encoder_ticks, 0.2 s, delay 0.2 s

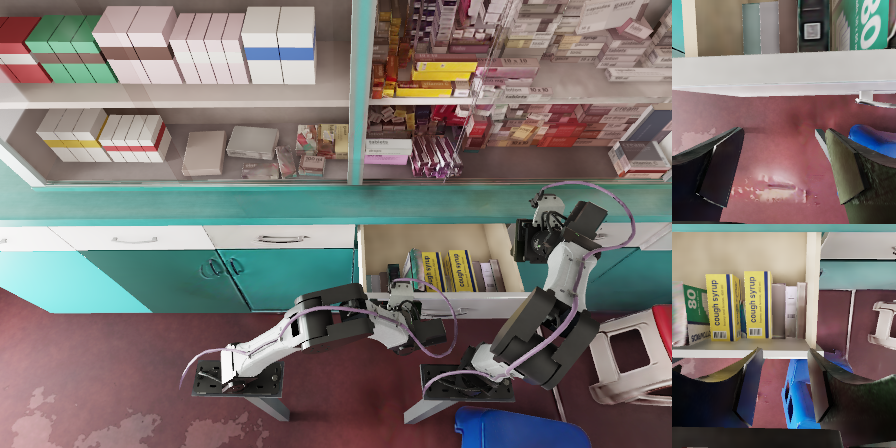R joints -37 80 58 -35 -23 -31, 292 -425 331, 63 2 -78, 2 -100 0, 47. L joints -78 134 76 -24 -44 -73, 177 -106 124, 71 4 -71, 0 -100 -7, 85. Camera -165 26 1185, 53 2 -85, 2 -100 -1
1632,2962,2702,1653,1788,1695,47,1161,3569,2910,1780,1545,1220,85

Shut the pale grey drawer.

1632,2962,2702,1653,1788,1695,46,1162,3537,2877,1823,1539,1230,85
